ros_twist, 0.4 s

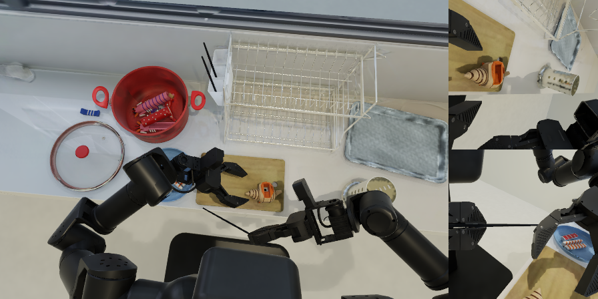R 160 -51 125, -32 80 -51, 48 -33 -81, 5. L 307 -14 97, -2 -81 -59, -96 -15 23, 83. Camera 147 35 1019, 29 4 -96, 13 -99 0

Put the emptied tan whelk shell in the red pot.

right_twist: {linear: {x: 0.000, y: 0.000, z: 0.000}, angular: {x: 0.00, y: 0.00, z: 0.00}}
right_gripper: {position: 0.000}
left_twist: {linear: {x: 0.001, y: -0.056, z: -0.043}, angular: {x: 0.00, y: -0.01, z: 0.00}}
left_gripper: {position: 0.084}
